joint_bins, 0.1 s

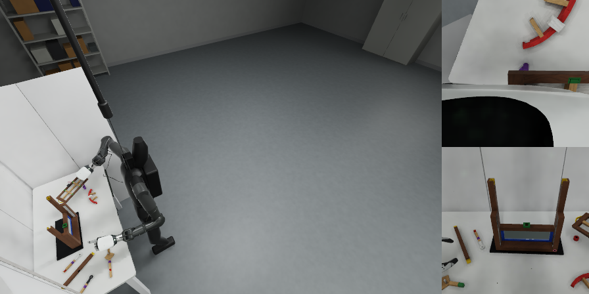R joints -32 -77 46 -52 -64 21 57, 369 -327 183, 15 -34 -93, 81 58 -8, 19, tips -58 133 172, -53 175 166, -41 122 106, -58 127 97, -85 124 93. L joints 10 16 14 -23 34 -8 -7, 403 264 170, 66 -61 -44, 69 25 68, 53, tips -5 115 188, -5 189 182, 5 124 115, 24 130 113, 45 130 116. Camera -29 1224 1692, -37 -59 -72, -84 53 0

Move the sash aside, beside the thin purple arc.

132 138 121 128 118 133 133 0 128 128 128 128 128 128 128 128 128 128 128 128 128 128 128 128 128 128 130 128 126 130 133 128 128 128 128 128 128 128 128 128 128 128 128 128 128 128
